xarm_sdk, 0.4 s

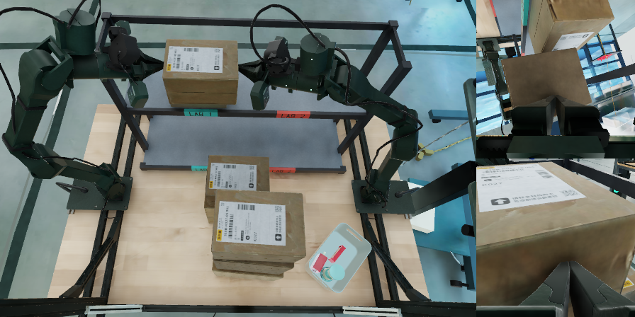R 169 24 485, 36 91 -20, 93 -36 2, 0. L 162 216 496, 40 -82 -40, 91 30 28, 0. Camera -331 45 1028, 43 -2 -90, 0 -100 3
right.set_servo_cartesian([168.5, 24.0, 485.3, 173.5, -78.2, 75.1])
right.set_gripper_position(0)
left.set_servo_cartesian([162.3, 215.5, 496.4, 144.8, 60.4, 76.8])
left.set_gripper_position(0)

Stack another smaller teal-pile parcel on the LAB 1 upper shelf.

right.set_servo_cartesian([188.0, 39.7, 477.7, 174.7, -78.5, 72.2])
left.set_servo_cartesian([183.0, 223.1, 493.2, 146.0, 58.2, 79.9])
